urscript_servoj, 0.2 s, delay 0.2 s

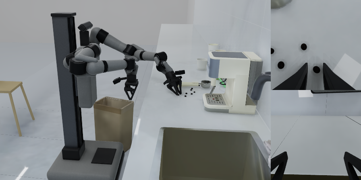R joints -27 85 -20 -142 -14 -47 -86, 308 -190 -15, 0 -1 -100, 3 100 -1, 89. L joints -61 -11 -44 -58 43 53 -7, 585 -194 15, 42 -53 -74, -79 -62 0, 23. Camera 484 -1691 573, -9 93 -34, 99 10 0
servoj([-0.4725, 1.4849, -0.3419, -2.4697, -0.2389, -0.8241, -1.4997]) # right
rq_move(3) # right
servoj([-1.0621, -0.1880, -0.7668, -1.0172, 0.7523, 0.9332, -0.1226]) # left
rq_move(190) # left

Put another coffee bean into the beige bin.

servoj([-1.0485, -0.1876, -0.7748, -1.0213, 0.7497, 0.9225, -0.1152]) # left
rq_move(247) # left
